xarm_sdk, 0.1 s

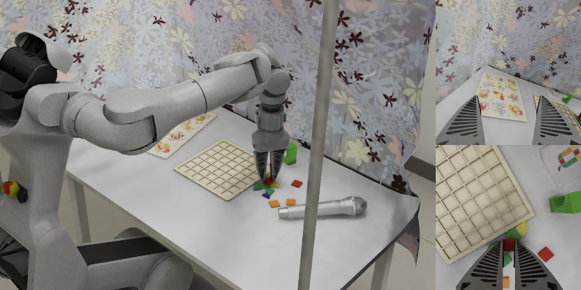R 581 -153 24, -1 0 -100, 86 -52 0, 22. L 360 267 171, 93 2 -36, 14 -94 31, 119. Camera -683 -1147 1235, 60 57 -57, 69 -73 0
right.set_servo_cartesian([581.4, -153.2, 23.5, -179.8, 0.2, 58.9])
right.set_gripper_position(155)
left.set_servo_cartesian([359.8, 266.7, 170.6, 138.9, -61.7, 46.1])
left.set_gripper_position(843)

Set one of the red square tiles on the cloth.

right.set_servo_cartesian([556.4, -158.2, 54.8, -179.9, 0.2, 61.3])
right.set_gripper_position(104)
